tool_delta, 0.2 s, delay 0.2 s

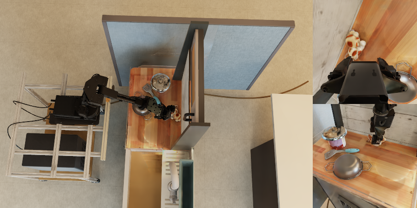R 49 1355 350, 22 96 18, -86 28 -43, 45. Camera 1420, 0 96 28, 100 0 0

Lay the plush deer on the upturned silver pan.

R496487502505510499501
